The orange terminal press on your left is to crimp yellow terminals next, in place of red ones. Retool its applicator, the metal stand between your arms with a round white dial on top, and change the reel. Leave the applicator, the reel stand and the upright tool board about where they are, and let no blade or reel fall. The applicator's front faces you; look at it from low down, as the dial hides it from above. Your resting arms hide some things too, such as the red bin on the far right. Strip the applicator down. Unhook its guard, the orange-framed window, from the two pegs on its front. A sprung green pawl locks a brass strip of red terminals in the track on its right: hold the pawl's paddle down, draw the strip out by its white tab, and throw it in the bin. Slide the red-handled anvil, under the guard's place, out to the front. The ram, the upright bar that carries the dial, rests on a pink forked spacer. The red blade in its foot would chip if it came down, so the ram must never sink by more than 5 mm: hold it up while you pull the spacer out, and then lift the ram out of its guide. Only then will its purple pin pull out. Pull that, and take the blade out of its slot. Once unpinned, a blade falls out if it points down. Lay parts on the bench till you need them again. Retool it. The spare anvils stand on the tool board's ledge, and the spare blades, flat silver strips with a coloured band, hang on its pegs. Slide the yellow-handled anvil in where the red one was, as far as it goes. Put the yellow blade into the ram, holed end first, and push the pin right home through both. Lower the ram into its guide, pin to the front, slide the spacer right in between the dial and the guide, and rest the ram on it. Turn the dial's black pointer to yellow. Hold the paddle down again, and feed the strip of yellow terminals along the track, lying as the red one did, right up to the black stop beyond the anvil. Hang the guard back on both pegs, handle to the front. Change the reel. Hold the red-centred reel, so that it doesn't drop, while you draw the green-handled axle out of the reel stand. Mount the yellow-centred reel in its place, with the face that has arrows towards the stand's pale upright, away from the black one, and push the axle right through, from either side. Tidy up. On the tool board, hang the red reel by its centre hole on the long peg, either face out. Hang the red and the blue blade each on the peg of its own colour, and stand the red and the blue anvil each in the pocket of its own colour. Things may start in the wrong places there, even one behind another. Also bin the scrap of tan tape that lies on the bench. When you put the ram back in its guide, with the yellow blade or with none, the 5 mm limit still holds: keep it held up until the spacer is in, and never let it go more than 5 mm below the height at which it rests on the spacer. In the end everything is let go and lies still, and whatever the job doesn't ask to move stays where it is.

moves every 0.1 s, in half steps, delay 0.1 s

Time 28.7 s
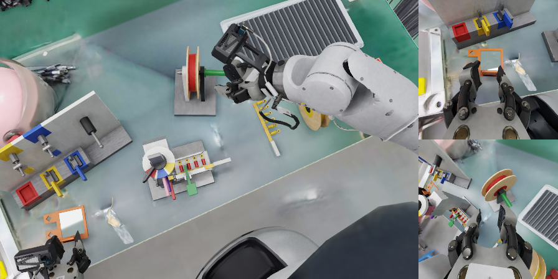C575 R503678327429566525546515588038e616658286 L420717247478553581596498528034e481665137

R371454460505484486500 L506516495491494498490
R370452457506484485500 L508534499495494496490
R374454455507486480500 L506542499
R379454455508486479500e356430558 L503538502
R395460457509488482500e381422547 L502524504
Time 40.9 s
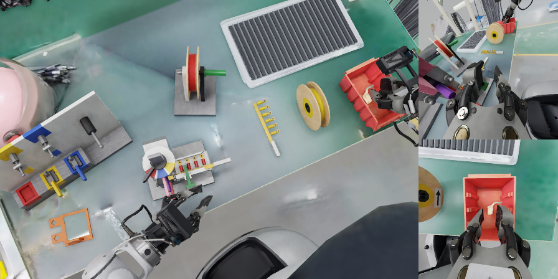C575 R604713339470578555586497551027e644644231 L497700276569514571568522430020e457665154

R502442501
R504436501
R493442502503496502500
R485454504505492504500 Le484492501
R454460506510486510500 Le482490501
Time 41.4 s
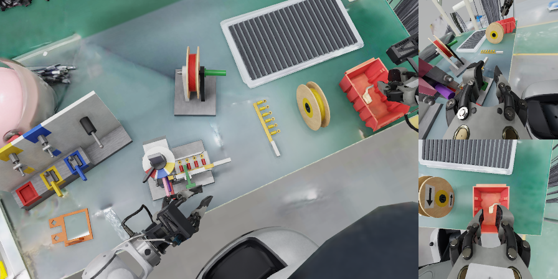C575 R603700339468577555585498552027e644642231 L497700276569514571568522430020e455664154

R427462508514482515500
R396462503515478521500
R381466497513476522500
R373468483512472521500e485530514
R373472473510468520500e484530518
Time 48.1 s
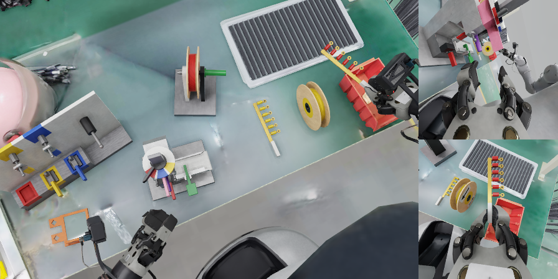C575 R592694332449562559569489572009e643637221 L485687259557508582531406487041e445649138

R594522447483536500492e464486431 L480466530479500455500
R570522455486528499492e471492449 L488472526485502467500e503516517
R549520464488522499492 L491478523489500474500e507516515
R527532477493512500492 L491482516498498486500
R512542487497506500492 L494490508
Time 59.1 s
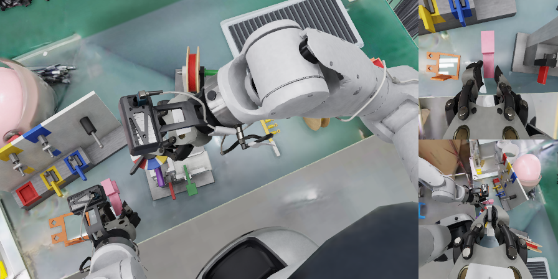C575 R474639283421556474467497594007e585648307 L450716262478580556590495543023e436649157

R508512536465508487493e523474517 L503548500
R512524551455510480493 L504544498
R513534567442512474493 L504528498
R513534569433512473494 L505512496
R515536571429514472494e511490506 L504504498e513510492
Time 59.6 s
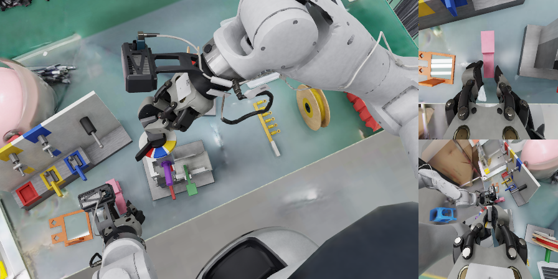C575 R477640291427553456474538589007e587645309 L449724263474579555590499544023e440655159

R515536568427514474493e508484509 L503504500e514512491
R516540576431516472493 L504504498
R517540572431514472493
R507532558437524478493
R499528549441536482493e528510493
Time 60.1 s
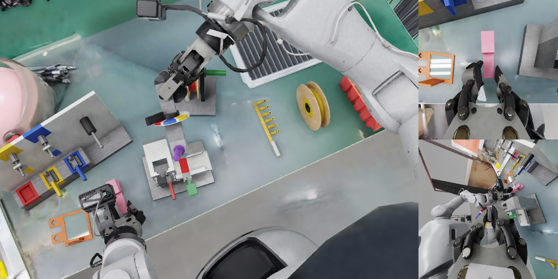C575 R480646307430535437498587550007e587644309 L450724263474579555590499544023e442656158

R495526534453546486493e555518483
R497534528465552484493 Le512510494
R498524513470548490493 Le515510493
R497522510473548490493
R496520509473548490493
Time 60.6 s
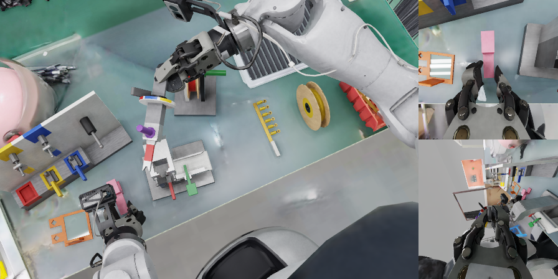C575 R475649316410523462521597510007e597651304 L450725262474580555590499544023e444657157

R496518505474546491493
R494518505473546493493
R490514503473546493493
R489514502472546494493 Le512508494
R487510501474546495493 Le514510495
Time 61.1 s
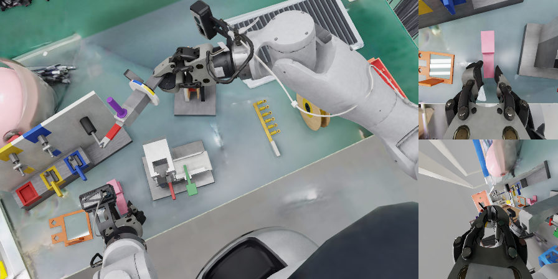C575 R472653322404528500527593477007e600662291 L450724262474580555590499543023e444657157

R486510502474546495493
R484504501472544497493e440544433
R486502499476538499494e448530449
R488506499480532497494
R488506496484526498493
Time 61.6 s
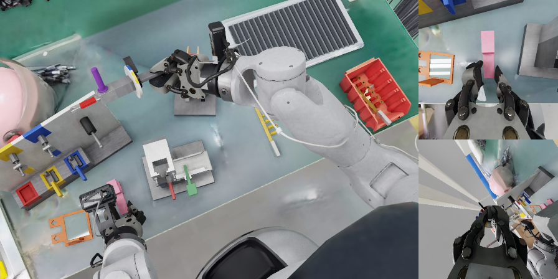C575 R469656327413537531518584449007e588674276 L450725262474580555590499544023e446658156

R488502496487520501494e472506484
R492500494492510501494e495498504
R496500495 Le510506497
Le510506497
hold
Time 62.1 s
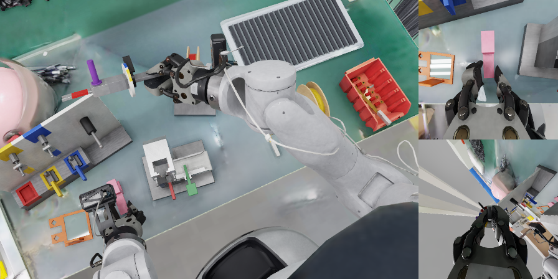C575 R468656327417541538512580441007e582675272 L450725262474580555590499543023e446659156

hold
hold
L500500500500500500521
L500500500500500500521
L500500500500500500519
L500500500500500500505
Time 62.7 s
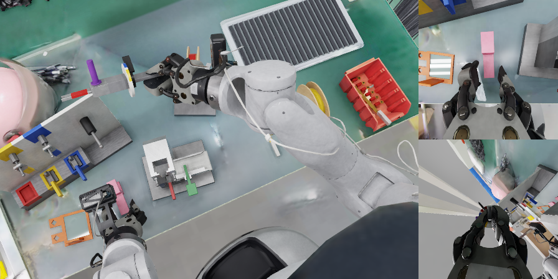C575 R468656327417541538512580441007e582675272 L450725262474580555590499544041e447659156

L506482489
L512466477
L511452476e499490472
L510450480503502502500e502492474
L504436508505506504500
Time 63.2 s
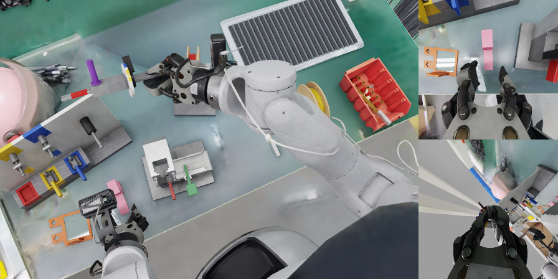C575 R468656327417541538512580441007e582675272 L452718259474579555590499543043e446658154

L500426530504508505500
L495400564510510510500
L499388579513512509500e488506563
L506382584513512509500e491508573
L506378584516510509500
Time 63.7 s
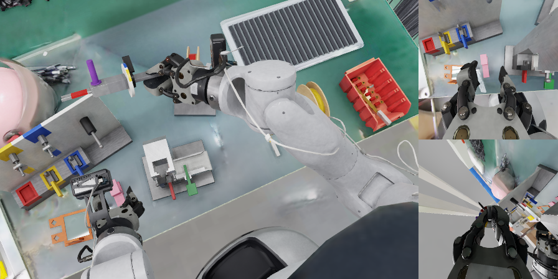C575 R468656327417541538512580441007e582675272 L452698270474575561593503536043e442657162

L510376584517510510488
L509376582517510510488
L515378578517508510492
L517378575520506510500
L521380573520504510500
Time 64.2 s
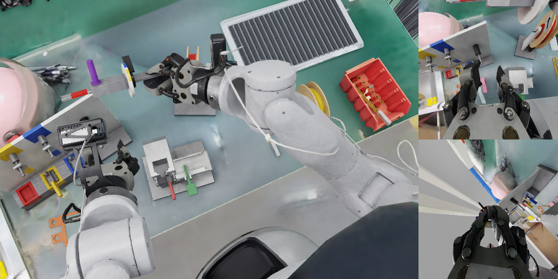C575 R468656327417541538512580441007e582675272 L453669290474564572595506530032e439654182

L521384570517502510500
L516400566514498511500e492452586
L508416563513494509500e495448578
L493450557503492510500
L482476554497488508500
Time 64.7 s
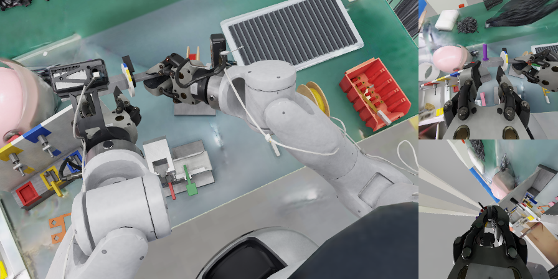C575 R468656327417541538512580441007e582675272 L456645307467552579594510532032e439645201

L475500544494488505500
L477514535493490502500
L485512517494494501500
L496504505
hold
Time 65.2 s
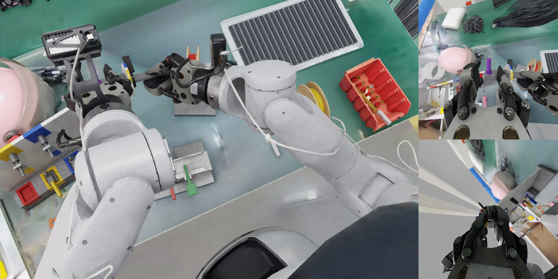C575 R468656327417541538512580441007e582675272 L451646315460555573591514539032e441641210

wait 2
L493508512
L487516525499500502500
L483522530
L486522529
L493514517500500500468
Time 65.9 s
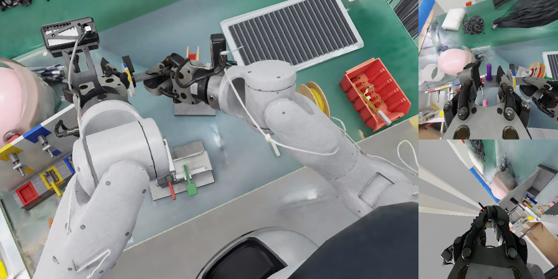C575 R468656327417541538512580441007e582675272 L448648319459554573591515539032e442641212

L498506503500500500468
L500500500500500500480e491490498
L500500500500500500491e493490500
L500500500499500502491
L500500500500500500491
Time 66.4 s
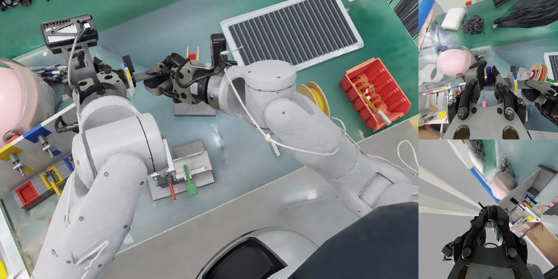C575 R468656327417541538512580441007e582675272 L448649321459555573591515539010e442640212

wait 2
L499494504
L500490507
L498478516
L499472522
L498464523500502500491
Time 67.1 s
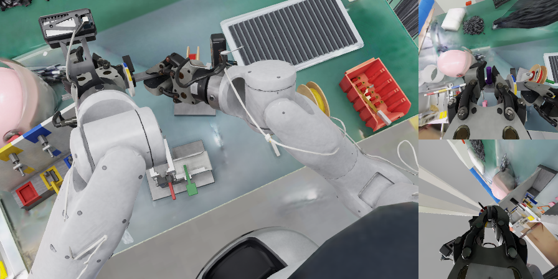C575 R468656327417541538512580441007e582675272 L447647322459555573591515539010e442638214

L498462523
L494462505495508504491e481458509
L495464486490516507491e468454493
L483478453485520514491
L485494429482524514491
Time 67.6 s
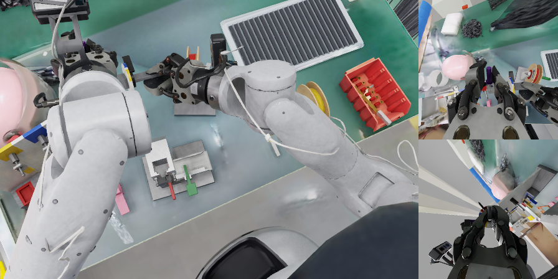C575 R468656327417541538512580441007e582675272 L447640323464558573593520530010e439631215

L483528408481522513491
L483550395479520512491e442492410
L484578394477514508491e450492406
L481582401478510506491
L488596409477506501491
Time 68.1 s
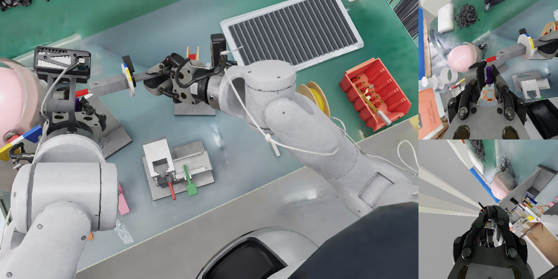C575 R468656327417541538512580441007e582675272 L442649299470568567594532509010e427629197

L488600412478502499491
L490606416478502496491e485498429
L489610420478500496491e486494435
L484612424476496495491
L490614426474494491491
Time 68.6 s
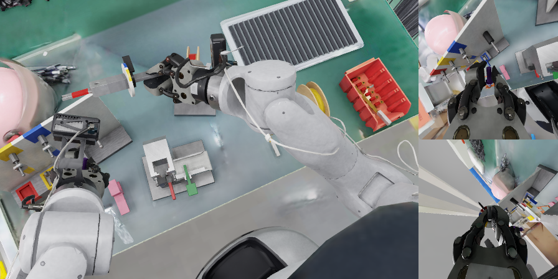C575 R468656327417541538512580441007e582675272 L439673278473580554595531501010e423631180

L489616430474492488491
L487618433472492487491
L489618437469490482491
L488618442467488481491
L489604457464488478491e505510526
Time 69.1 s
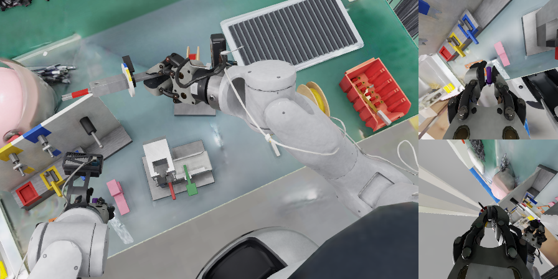C575 R468656327417541538512580441007e582675272 L437700261481593531598519502010e425636174

L495592466462488477491e507506545
L491560488466492482491
L496544499469494485491
L497536508480496490491
L498540506489500494491e504494538
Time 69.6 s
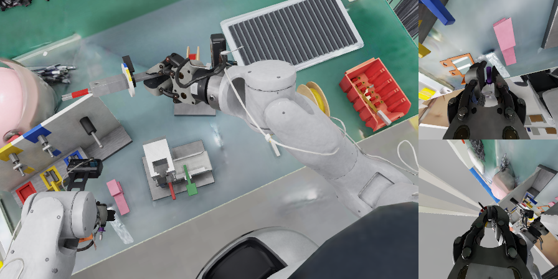C575 R468656327417541538512580441007e582675272 L437717256497600501600503507010e427638184

L500540500495500496491e499490524
L494536498
L497522498
L501510498
hold
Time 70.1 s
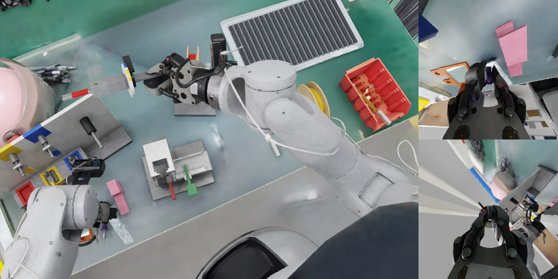C575 R468656327417541538512580441007e581675272 L436724256499600498600501507010e428638189

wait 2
R500500500491498496493 L500502500500502500523
R500502500482496494493 L500502500500502500523
R501494506472498491493e458488524 L500500500499500502518
R501496506464496488493e461478546 Le494484508
R501492508463494486493 L500478500e486472505
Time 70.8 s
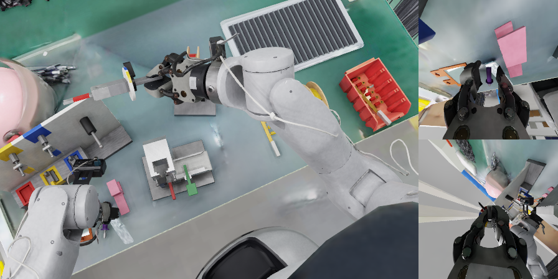C575 R468658325419551527519568429007e576674274 L437724256499600498600501506031e428638189

R503494512465496484494 L496458499
R500492510463496486494e496454579 L493448500504502505500
R501494508463496486494e515446591 L494450498507506510500
R510502517469496482494 L488456496516514522500
R508500513467496483494 L483462493523520532500e475460459
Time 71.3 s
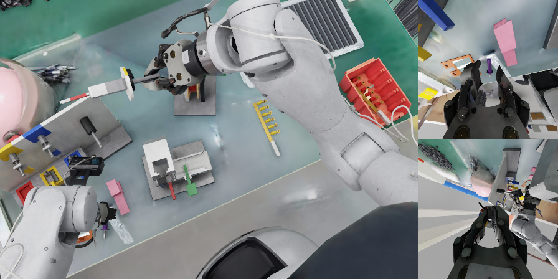C575 R467658325425567501531536412007e572665290 L436715256493600501600507503031e425632187

R504498511474498488493e513452557 L488452503530528540505e477456463
R505500514483498490493e519456549 L489434522534534545505
R506502512492500494494 L499408549537536547500
R504500511 L501394563538536550500
R502500504e523480522 L507386575536536552500
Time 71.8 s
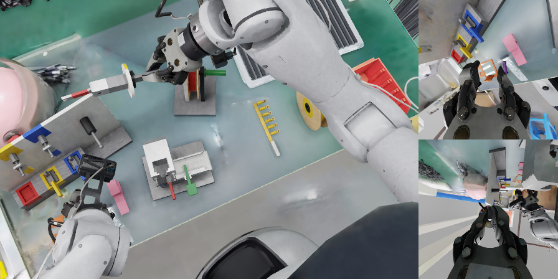C575 R468659326431571487536517408007e574656300 L431699264461585536587547486035e420623181

Re530474527 L510390574535536553500
R507502510 L517394577536536556500
R504500508 L517400575533534557500
R502498504e522476521 L519412571532534558500
R502500504e528470526 L517418567529534561500
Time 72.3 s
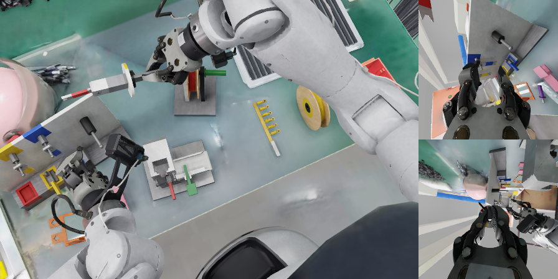C575 R467658325431571486535517408007e578653304 L431671286446541573547587486035e420618188

R507502510 L516434559527530562500
R505500506 L514438558528530560500e507512518
R502498504e517476517 L513454547521526553500e505516506
R502498504e520472520 L506468536517520545500
R507500510 L507476528513516532500
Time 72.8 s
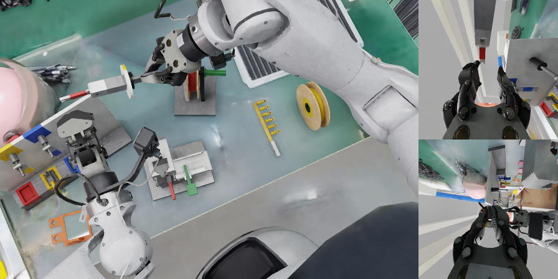C575 R467658325431571486536517408007e582648307 L435652302459495591495600503035e422618193

R504500508 L503482520508512523500
R502500504 L502488511504506511500
R502498504e507488508 L499494504
R502498504e507488508
R502498507
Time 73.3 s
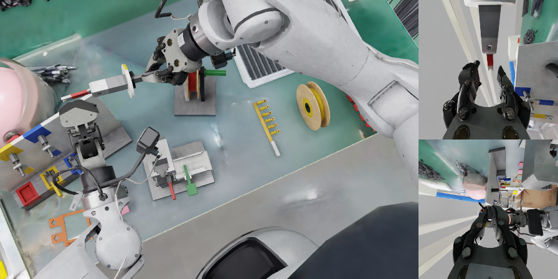C575 R468659325431571486536517408007e584646309 L436648305467485593482598509035e422618195

R502498504
R502500504
R502500504
R502500504
R502500504
R502500504
R502500504
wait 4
L494500515499500502500
L487498531497500500500
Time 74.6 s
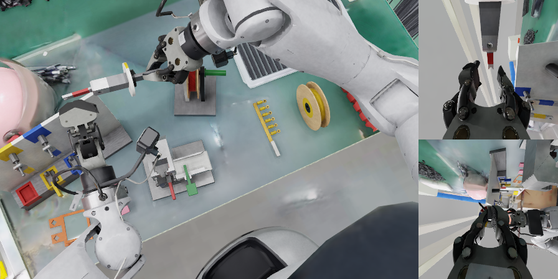C575 R468659326431571487535517408007e584645309 L435649306467485593482598509035e422617195

L486494537
L488490536
L493494522500500500464
L498494509500500500464
L499498502500500500477
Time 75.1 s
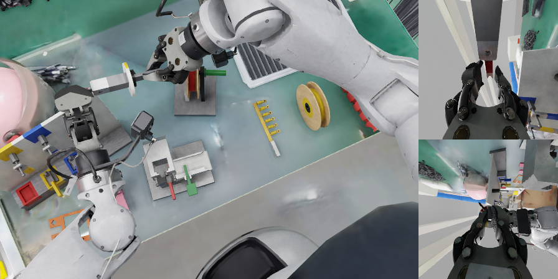C575 R468659326431571487535517408007e584645309 L433648312467486593482598508019e423617198

L500498500500500500487
L500498500500500500487
L500498500500500500487
L494498498
L486496495
L473494490
L462492487
L454494481501498496490
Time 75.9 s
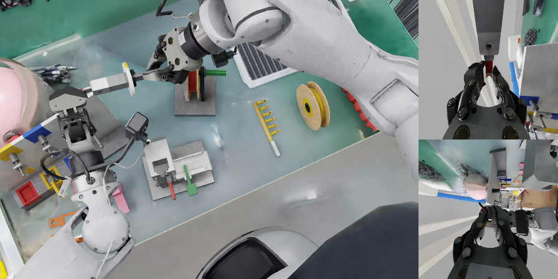C575 R468659326431571487535517408007e584645309 L430647312467486593482598508014e422616196

L454494478502498491490
L461506469504502478490
L470514460506504465490
L478534439507504450490
L486544425507508443490
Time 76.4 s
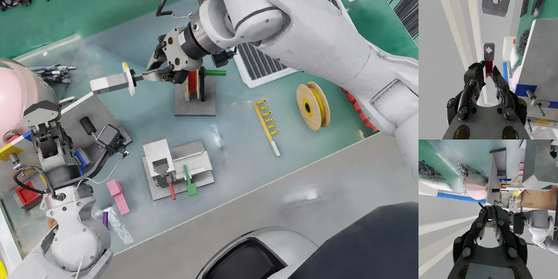C575 R468659326431571487535517408007e584645309 L420650304466489594502599512014e420615185

L489552410507508440490e498528392
L486552401507508440490e505528385
L480554403511504441490
L468554409514498443490
L460554426517492443490
